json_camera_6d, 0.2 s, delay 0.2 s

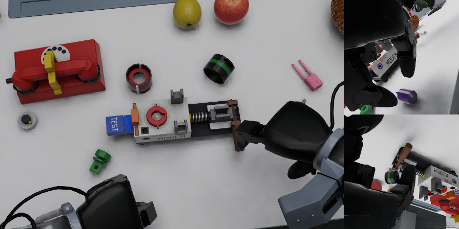R 153 72 692, -14 39 91, -86 -50 8, 76, tips -1 36 130, -3 125 125, -41 42 60. L -84 164 725, -1 -3 100, -100 5 -1, 33, tips 5 -63 120, 1 -109 126, -40 -49 61. Camera 776, 0 -34 -94
{"right": {"position": [0.153, 0.072, 0.692], "rotation": [-0.487, 0.775, -0.402, -0.862, -0.500, 0.081], "gripper": 0.076, "thumb": [-0.001, 0.036, 0.130], "index": [-0.003, 0.125, 0.125], "middle": [-0.041, 0.042, 0.060]}, "left": {"position": [-0.084, 0.164, 0.725], "rotation": [0.052, 0.998, 0.033, -0.999, 0.052, -0.009], "gripper": 0.033, "thumb": [0.005, -0.063, 0.120], "index": [0.001, -0.109, 0.126], "middle": [-0.040, -0.049, 0.061]}}

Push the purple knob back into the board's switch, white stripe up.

{"right": {"position": [0.153, 0.072, 0.692], "rotation": [-0.487, 0.776, -0.401, -0.863, -0.499, 0.081], "gripper": 0.082, "thumb": [-0.001, 0.037, 0.130], "index": [-0.003, 0.125, 0.125], "middle": [-0.041, 0.042, 0.060]}, "left": {"position": [-0.084, 0.167, 0.724], "rotation": [0.046, 0.998, 0.030, -0.999, 0.047, -0.007], "gripper": 0.039, "thumb": [0.005, -0.064, 0.119], "index": [0.001, -0.108, 0.126], "middle": [-0.040, -0.049, 0.061]}}
